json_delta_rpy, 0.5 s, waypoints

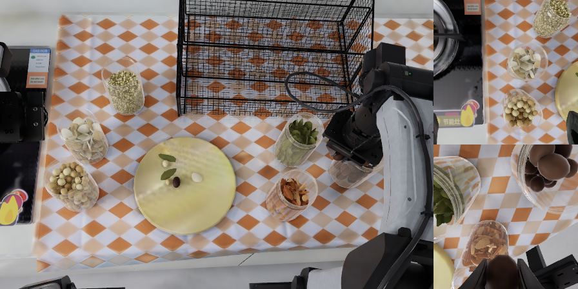R 256 -285 179, -1 0 -100, -58 -82 1, 23. L 275 270 298, 44 -2 -90, 0 -100 2, 98. Camera -2 6 878, 37 -8 -93, -3 -100 7

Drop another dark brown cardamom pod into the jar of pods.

{"right": {"position": {"x": 23.5, "y": -75.7, "z": -14.8}, "rotation": {"roll": -0.6, "pitch": -2.1, "yaw": 5.4}, "grip": 0.17}, "left": {"position": {"x": 0.0, "y": 0.0, "z": 0.1}}}
